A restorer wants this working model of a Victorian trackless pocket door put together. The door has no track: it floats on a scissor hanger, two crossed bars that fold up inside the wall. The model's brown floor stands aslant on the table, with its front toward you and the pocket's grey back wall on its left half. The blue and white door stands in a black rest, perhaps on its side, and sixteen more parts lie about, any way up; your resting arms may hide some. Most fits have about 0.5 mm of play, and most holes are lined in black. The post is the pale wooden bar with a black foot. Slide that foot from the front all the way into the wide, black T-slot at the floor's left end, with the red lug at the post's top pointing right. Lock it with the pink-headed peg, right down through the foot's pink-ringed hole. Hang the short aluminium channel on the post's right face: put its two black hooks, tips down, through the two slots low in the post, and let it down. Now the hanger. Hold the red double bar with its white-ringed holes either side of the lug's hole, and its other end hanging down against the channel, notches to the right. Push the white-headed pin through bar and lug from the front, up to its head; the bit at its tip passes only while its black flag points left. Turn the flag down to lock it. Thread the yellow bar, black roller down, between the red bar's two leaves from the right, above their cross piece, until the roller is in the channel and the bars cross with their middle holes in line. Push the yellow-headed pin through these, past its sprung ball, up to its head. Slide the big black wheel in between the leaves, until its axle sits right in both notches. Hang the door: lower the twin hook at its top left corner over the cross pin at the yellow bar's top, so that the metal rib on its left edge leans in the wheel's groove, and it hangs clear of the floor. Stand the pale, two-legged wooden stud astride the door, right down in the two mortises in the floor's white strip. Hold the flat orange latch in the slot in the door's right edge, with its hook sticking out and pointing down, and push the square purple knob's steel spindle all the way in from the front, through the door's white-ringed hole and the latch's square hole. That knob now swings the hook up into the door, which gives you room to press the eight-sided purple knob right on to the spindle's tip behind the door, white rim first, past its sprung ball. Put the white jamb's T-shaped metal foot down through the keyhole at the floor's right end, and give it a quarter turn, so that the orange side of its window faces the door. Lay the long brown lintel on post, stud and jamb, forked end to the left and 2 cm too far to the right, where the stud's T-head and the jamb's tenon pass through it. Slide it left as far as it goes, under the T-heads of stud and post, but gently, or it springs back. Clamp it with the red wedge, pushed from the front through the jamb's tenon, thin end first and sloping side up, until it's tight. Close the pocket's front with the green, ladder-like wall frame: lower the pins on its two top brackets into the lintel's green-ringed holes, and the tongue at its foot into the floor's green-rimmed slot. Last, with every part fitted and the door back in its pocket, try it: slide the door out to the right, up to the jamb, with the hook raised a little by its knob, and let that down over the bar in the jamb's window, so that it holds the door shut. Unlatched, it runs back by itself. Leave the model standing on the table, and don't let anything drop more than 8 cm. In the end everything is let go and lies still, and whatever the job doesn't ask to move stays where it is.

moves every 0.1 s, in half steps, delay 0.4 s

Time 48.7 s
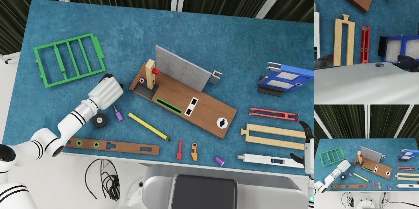C578 R610730273476581554508446584103e616666190 L458763324492591542582482554014e404677255

L522488514479488474492
L524488513479488476492
L524486513479488476492
L518484516481486476492
L518484516481486476492
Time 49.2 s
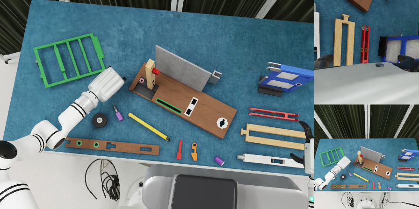C578 R610730273476581554508446584103e616666190 L463760327512596524570475567014e405676257

L518486516479486476492
L520486514479484478492
L522488514480484480492
L523490511477482477492
L523496511477482479492
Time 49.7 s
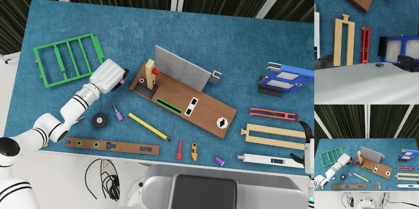C578 R610730273476581554508446584103e616666190 L469757330532594507555475579014e408674259

L525500509477482479492
L529506505477480479492
L531510504479480478492
L534514500479480478492
L530516502482484482492
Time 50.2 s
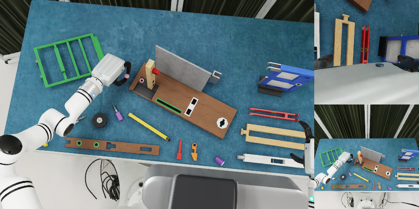C578 R610730273476581554508446584103e616666190 L474755333550587496538483591014e410675260

L526514501486486486492
L520512500491490489492
L518510500493492489492
L514508500493492493492
L514510500493492493492
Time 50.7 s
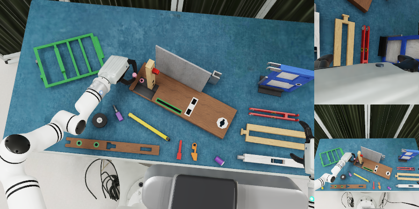C578 R610730273476581554508446584103e616666190 L481758334563577492521493598014e413679261

L516508500493494493492
L514510498493494493492
L510506499495496495492
L504504500
hold
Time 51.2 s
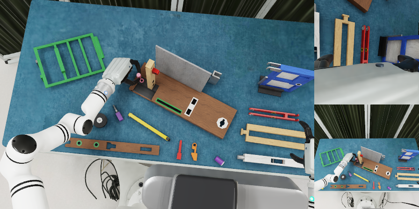C578 R610730273476581554508446584103e616666190 L484760334569572492514498599014e416681261

hold
hold
hold
L502504500500500502492
L502508498498500504492
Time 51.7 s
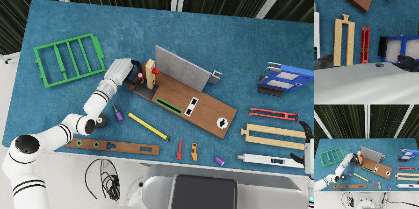C578 R610730273476581554508446584103e616666190 L486761334571570492512500599014e417683261

L502512498499500506492
L502512496499500506492
L502508498
hold
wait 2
L498504500496500500492
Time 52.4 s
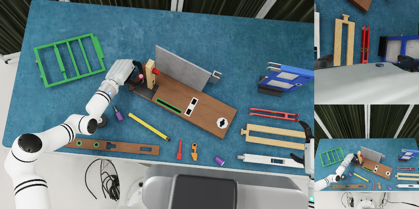C578 R610730273476581554508446584103e616666190 L486763334568572491512501599014e418682261

L498504500
hold
hold
L496502500
L496506500
L498510500
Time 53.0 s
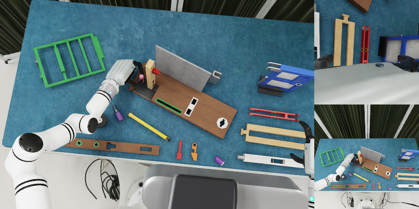C578 R610730273476581554508446584103e616666190 L486764333568572490512502599014e419682262

L500512498
L502510498
L500508500
L500504500
hold
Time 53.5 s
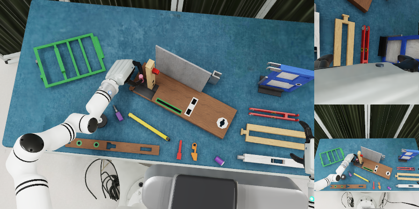C578 R610730273476581554508446584103e616666190 L486765334568572490512502599014e419683261

hold
hold
L500504500
L500508500
L500510500
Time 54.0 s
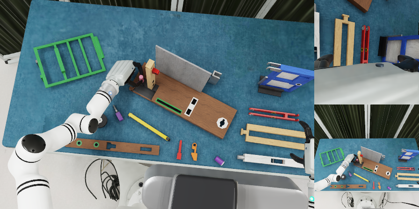C578 R610730273476581554508446584103e616666190 L486766334568572490512502599014e420684261

L500510500
L500510500
L500510500
L500510500
L500510500
L500506500
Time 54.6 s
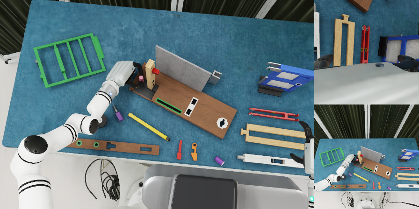C578 R610730273476581554508446584103e616666190 L486768334568572490512503599014e421686260

hold
hold
hold
L500502498498500500514
hold
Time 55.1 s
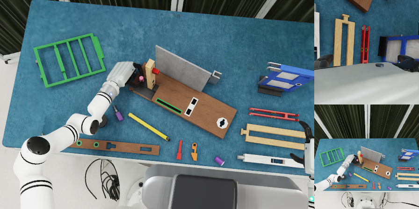C578 R610730273476581554508446584103e616666190 L486770334568572490512502599014e421688260

hold
L500502500500500500493
L500500500500500500493
hold
hold
hold
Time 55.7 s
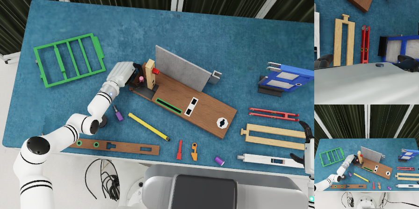C578 R610730273476581554508446584103e616666190 L486770334569572490512503599015e421688260

hold
L498498500500500500510
L498498500500500500510
L496498500500500500512
L496498500500500500512
L488488501500500500508
L480480502
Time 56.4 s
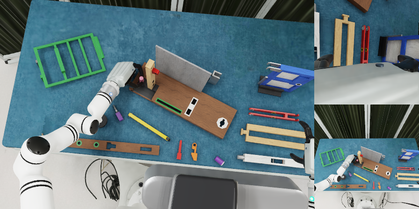C578 R610730273476581554508446584103e616666190 L486770334569572489512503599015e421687260

L473476507
L472478505
L486486502
L494496501
hold
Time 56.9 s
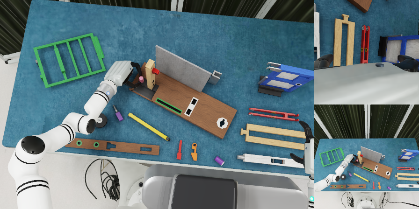C578 R610730273476581554508446584103e616666190 L482766334569572489512503599024e418685260

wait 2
R482510522497502508488 L476488487506498503500
R465520544494502519488 L453478475513496507500
R450524556493502523495 L434472473513494507500
R468516536494502515500 L454482487509496505500
R468514536494500515488 L456482485511496505500
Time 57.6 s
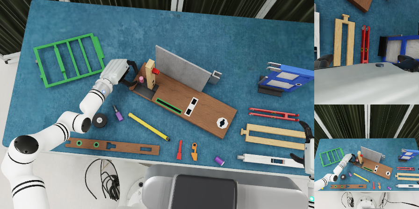C578 R609731274475581553509447584098e616666192 L480764333567573490513501599024e414682260

R465520546492502519488 L451476474513496507500
R450522556493502523495 L436474469513496509500
R468516534496502515500 L456482485509496505500
R468516534496502515488 L458482483511498505500
R463522547492502519488 L451476474513498507500
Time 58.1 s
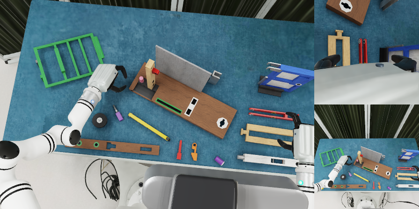C578 R600736285463579549518455587079e616669198 L468758327564577500510492599024e405677255

R450524556493500523500 L434474470515496510500
R468514536496502515500 L458482483511496507500
R470516534494502515488 L459484481509498505500
R463520547492502521487 L453476473513498507500
R450524556493502523495 L436474469515496508500
